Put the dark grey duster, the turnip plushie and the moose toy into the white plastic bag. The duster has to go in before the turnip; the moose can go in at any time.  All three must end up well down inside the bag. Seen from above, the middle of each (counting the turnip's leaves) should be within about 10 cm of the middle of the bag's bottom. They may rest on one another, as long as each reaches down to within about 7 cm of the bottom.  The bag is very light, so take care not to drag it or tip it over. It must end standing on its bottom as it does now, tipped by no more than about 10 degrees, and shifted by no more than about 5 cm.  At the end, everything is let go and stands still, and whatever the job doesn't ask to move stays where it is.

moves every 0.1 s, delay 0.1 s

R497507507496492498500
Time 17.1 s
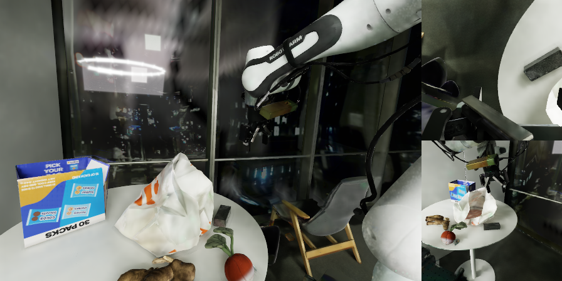C509 R543538442510596526419523447088e590459319

R494514513492483496500
R491522522487473494500
R488527530483468494500
R487529535482464495500
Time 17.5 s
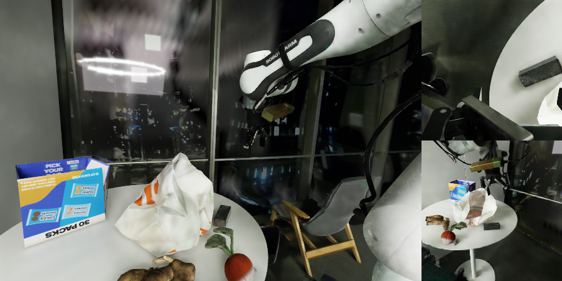C509 R542542443510597521430522432088e588459324

R487529537481463496500
R486528537482462497500
R485527536483461499500
R484527534484460501500
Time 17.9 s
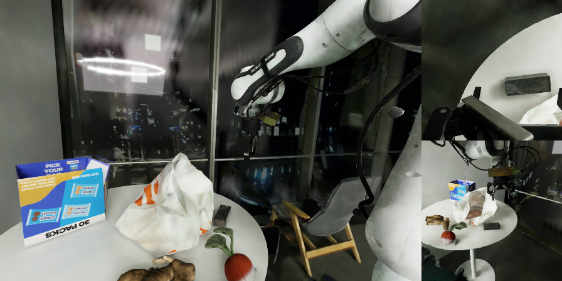C509 R540552452508599508460510409088e580460339

R484527531484460503500
R484526529485460505500
R484526527486460506500
R484526525487460508500
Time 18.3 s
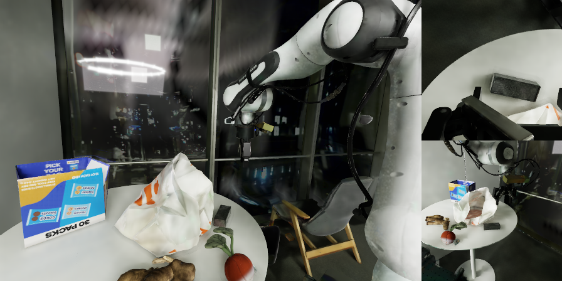C509 R536561459504600495499495400088e572465353

R483526523487460509500
R482527520487461511500
R480528518487461512500
R479530515488461514500
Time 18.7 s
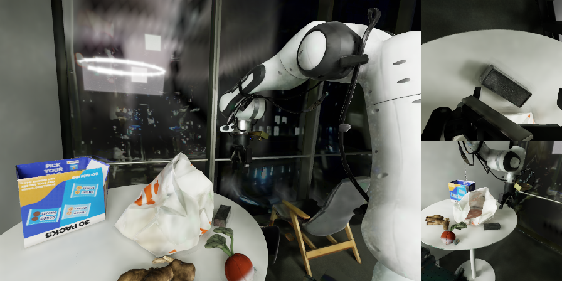C509 R532571464499599484539486409088e567471364

R479531513489461515500
R480533510489461517500
R480534508489462518500
R482535505490463519500
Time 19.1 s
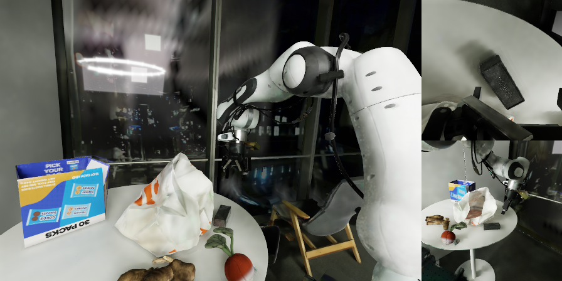C509 R528581466495596473572485432088e564479375

R483537503491465519500
R486532501492471517500
R489526499493477514500
R492513500495486510500
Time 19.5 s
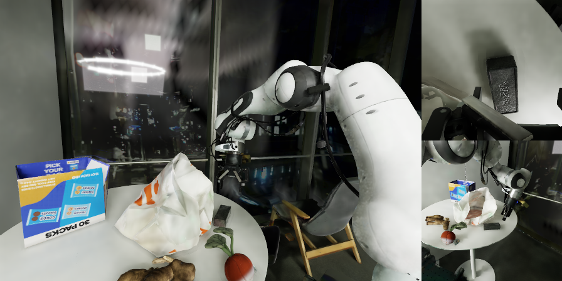C509 R524594466491593463592494461088e564487383

R493502501497492507500
R494495502498496505500
R495491502498498504500
R496492501498499504500
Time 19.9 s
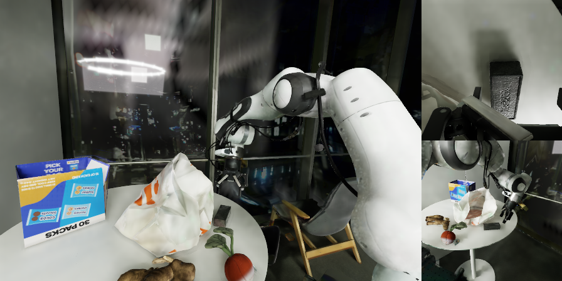C509 R524598466490591461595497469088e564490386

R496493501498499503500
R498495501499499503500
R498498501
hold
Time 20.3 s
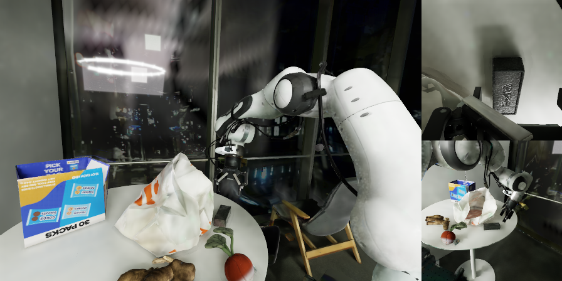C509 R523596466488591460595500470088e565490386

hold
hold
hold
hold
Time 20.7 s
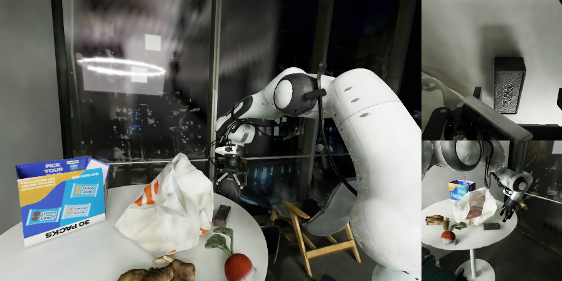C509 R522596466487590459595500470088e565490387

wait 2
R498509496
R496518493500499499500
R494529488
R494537485
R495539485
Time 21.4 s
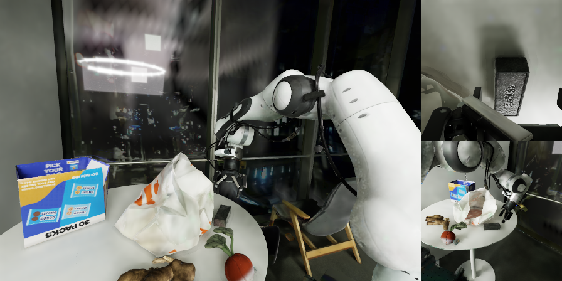C509 R521599464487590458596500471088e564491387

R496536486
R497529488e504498500
R498522490e506497500
R501516493
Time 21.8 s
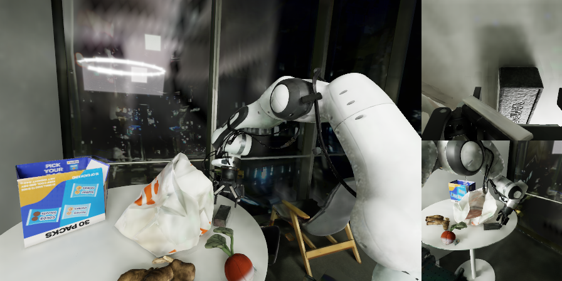C509 R519609460487589457596500471088e563493388

R505511496503500499500
R506508499503500498500
R505506500504500498500
R505505500504500498460
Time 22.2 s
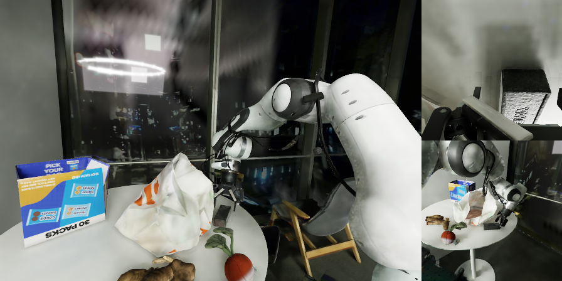C509 R518612459486589457596501471088e564494389

R505505500504500498460
R505504499503500497460
R505504499503500497460
R505503499503500498460
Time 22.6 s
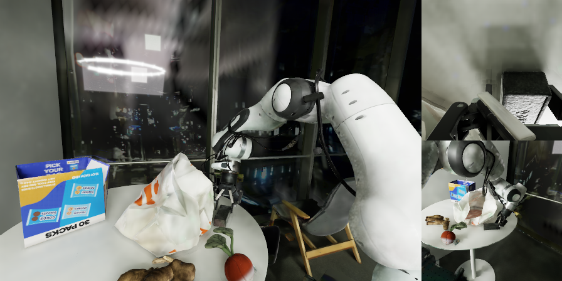C509 R518613459486590458596501471060e564493389

R503500498502500498460
R503498498501501499460
R503498498500501499460
R502498498500500499460
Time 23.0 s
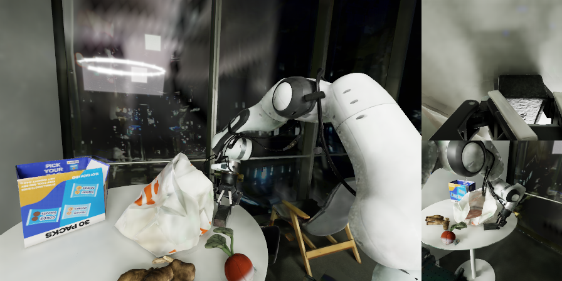C509 R519613459488590459596500471047e565493389

R502499499
hold
hold
hold
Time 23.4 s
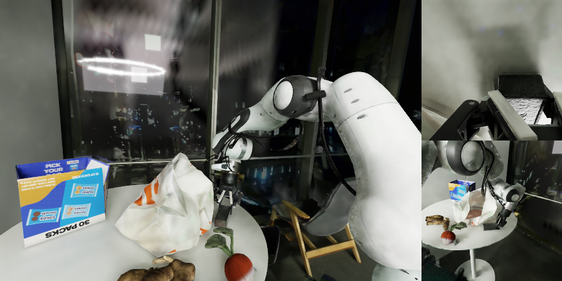C509 R520613459488591459596499471047e565492388

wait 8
R504491501
R509483501
R520466500501501501490
R531452497501502501490
R543436491502506501490
R549425485503508502490e533448454
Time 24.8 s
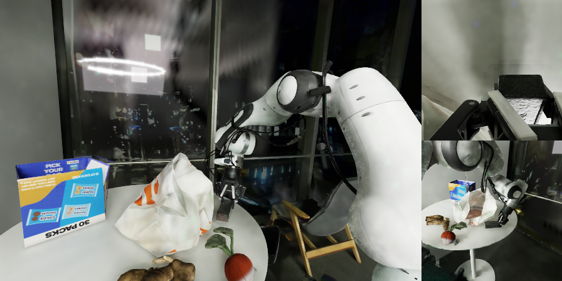C509 R523605461487592462595501469047e567487384

R537418474507515503490e532439434
R521415464510521505490
R489425453513525506490
R463437448515527507490
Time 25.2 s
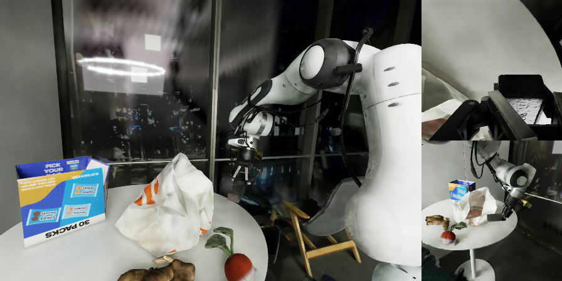C509 R533582459481594472590506456047e574473370

R449456446514525507490
R445470447512523507490
R453482455510519507490
R460489463509516507490
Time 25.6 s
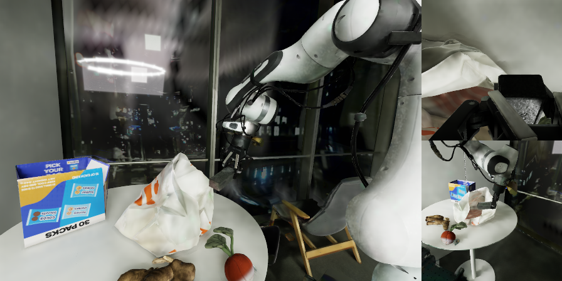C509 R517567447471595492577518439047e576462347

R471494473507513506490
R478496480505511505490
R487497488503508504490
R493498495501505503490
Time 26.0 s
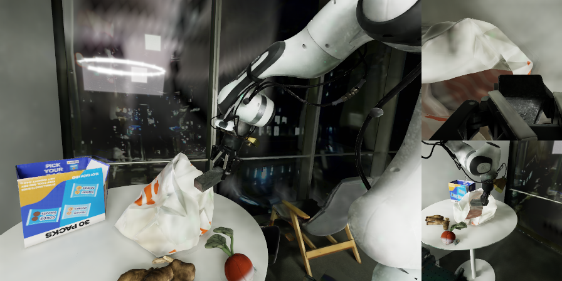C509 R507565438468595503569526432047e576460336

R497498499500503503490
R497498501500503503490
R497498502500502503490
R497498501500502503490
